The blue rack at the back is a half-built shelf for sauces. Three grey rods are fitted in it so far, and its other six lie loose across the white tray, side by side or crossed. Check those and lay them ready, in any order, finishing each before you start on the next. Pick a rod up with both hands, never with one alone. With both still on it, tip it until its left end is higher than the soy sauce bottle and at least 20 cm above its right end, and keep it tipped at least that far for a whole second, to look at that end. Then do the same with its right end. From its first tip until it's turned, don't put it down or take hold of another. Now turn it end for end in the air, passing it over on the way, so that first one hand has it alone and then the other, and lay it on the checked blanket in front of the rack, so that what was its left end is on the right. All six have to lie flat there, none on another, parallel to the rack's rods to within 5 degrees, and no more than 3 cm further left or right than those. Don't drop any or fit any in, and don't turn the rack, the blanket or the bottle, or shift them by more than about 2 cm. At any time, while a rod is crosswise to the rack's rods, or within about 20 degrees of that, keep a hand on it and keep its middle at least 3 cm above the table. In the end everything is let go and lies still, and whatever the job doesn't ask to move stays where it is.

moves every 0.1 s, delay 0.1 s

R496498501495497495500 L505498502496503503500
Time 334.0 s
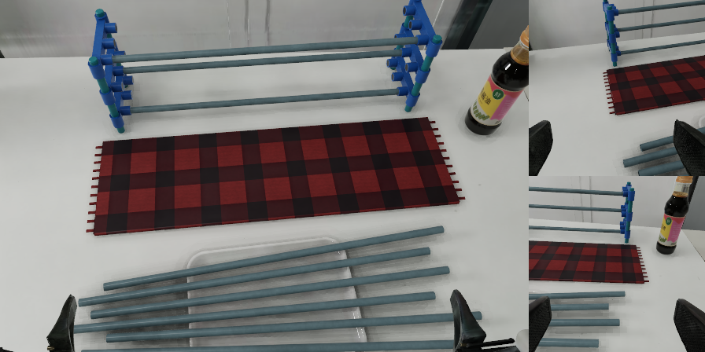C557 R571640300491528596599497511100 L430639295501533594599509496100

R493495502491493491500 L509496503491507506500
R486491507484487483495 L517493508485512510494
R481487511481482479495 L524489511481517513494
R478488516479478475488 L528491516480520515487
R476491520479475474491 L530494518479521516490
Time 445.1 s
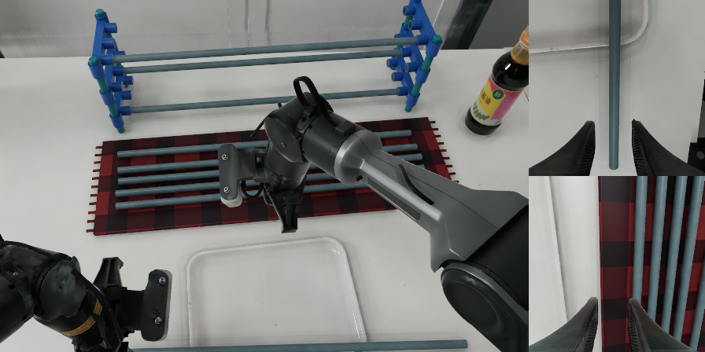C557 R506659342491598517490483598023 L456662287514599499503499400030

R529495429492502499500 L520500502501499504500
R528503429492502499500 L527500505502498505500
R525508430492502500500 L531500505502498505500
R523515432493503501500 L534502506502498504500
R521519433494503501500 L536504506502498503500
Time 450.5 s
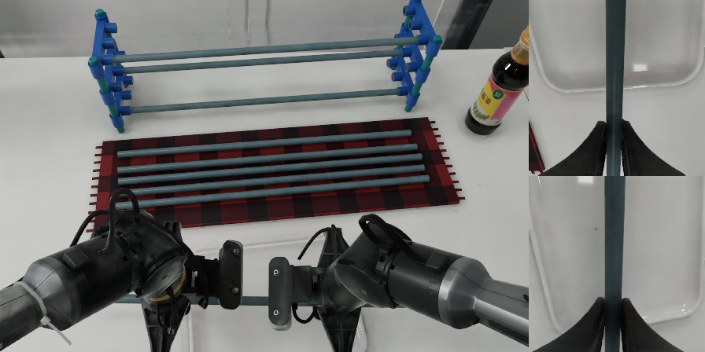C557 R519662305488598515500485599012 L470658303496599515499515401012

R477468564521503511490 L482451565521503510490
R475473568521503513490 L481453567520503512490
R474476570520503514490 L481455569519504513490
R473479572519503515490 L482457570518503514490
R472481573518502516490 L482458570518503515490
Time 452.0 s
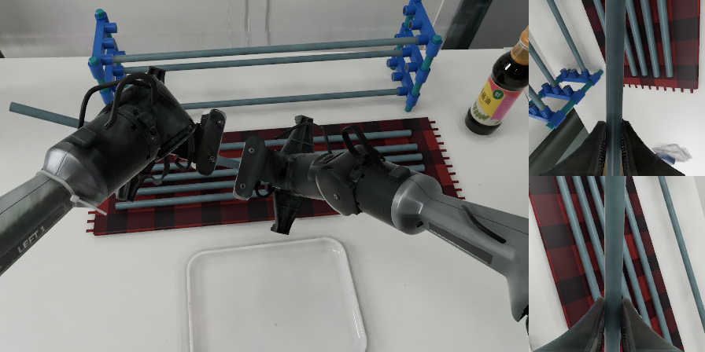C557 R501652349461577551521454586012 L455631348468579552479547414012

R498494502 L500497501
R499495501
R499496500
R499497500
R499497500
R499497500
R499497500
R499497500
R499497500
R499498500
R499498500
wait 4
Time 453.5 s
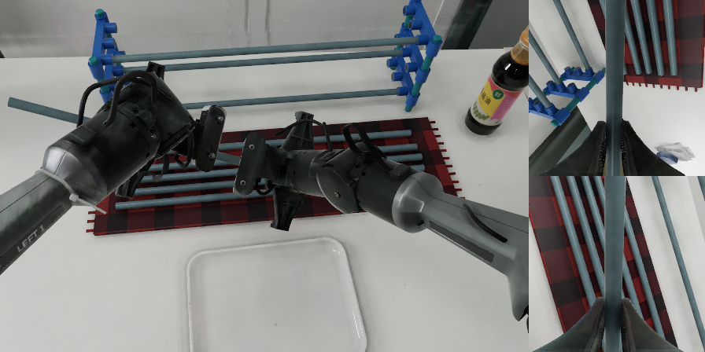C557 R501651350461576552521452585012 L455630349468579553479548415012

R510496499500500495490 L508506500499500495490
R521493499499500490490 L515510500499500489490
R538488499498500481490 L529518500498500481490
R550485499498500475490 L538525500498501475490
R555484498497501471490 L546530500498501471490
R557484498497501470490 L550533500497501470490
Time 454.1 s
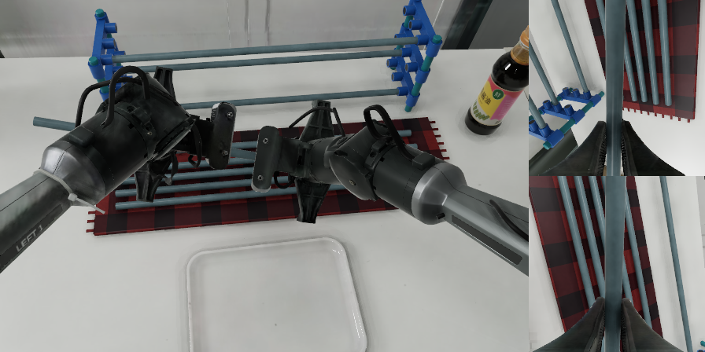C557 R512646351475582551510449586012 L464634349483584552489551415012

R556484498497501470490 L554532500497501470490
R555485498497501469490 L557532500497500470490
R553484498497501469490 L559532499497500469490
R551484498496501469490 L561531499497500469490
R543487497496501473490 L554526498498500474490
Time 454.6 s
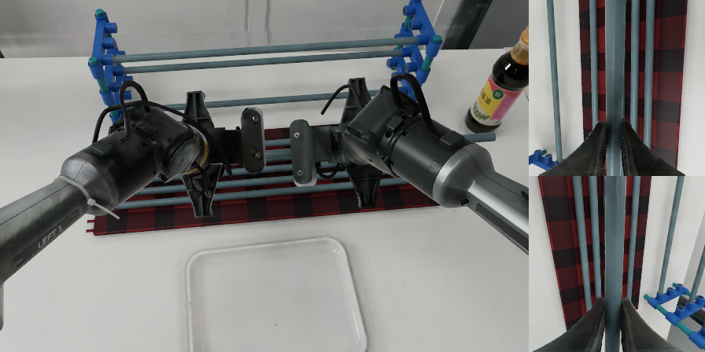C557 R533638352510586551489450586012 L484646350518584550510549414012

R535491497497502478490 L547521498498499478490
R521497498497502486490 L529514499499499487490
R511502498498502493490 L515509500499500493490
R504505498498502497490 L506505499
R502507498498502498490 L503505499
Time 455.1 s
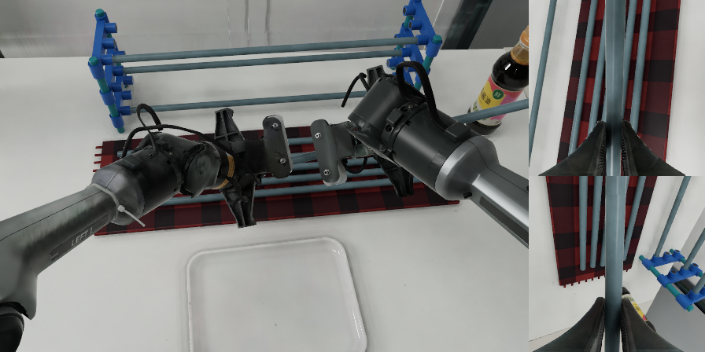C557 R544632352528582551477454586012 L498651350537579550521545413012

R501507498498502499490 L502504500
R501507498 L502504500
R500507498 L501504500
R500507498 L501503500
R500506498 L501502500
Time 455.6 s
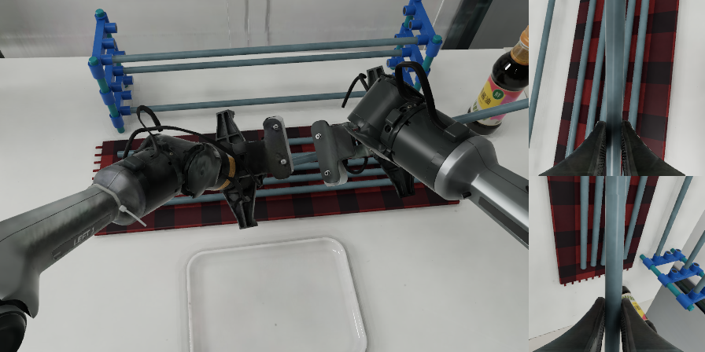C557 R544633352529582550477455586012 L498652350537579549521544413012

R501504498
R501503498
R501502499
R501502499
R501502499
hold
